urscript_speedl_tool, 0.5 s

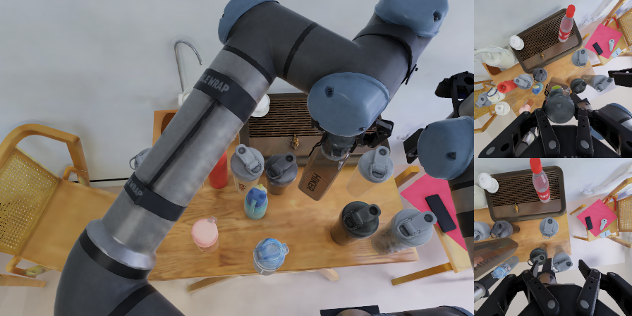R 413 634 313, -1 100 -1, 100 0 -7, 88. L 200 566 321, 0 100 -1, 92 0 -40, 56. Camera 997, 0 89 45, 100 0 0

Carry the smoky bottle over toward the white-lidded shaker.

speedl(in_tool([0.000, 0.000, 0.000, 0.00, 0.00, 0.00]), a=5) # right
rq_move(0) # right
speedl(in_tool([-0.014, -0.008, -0.034, 0.00, 0.00, 0.00]), a=5) # left
rq_move(206) # left
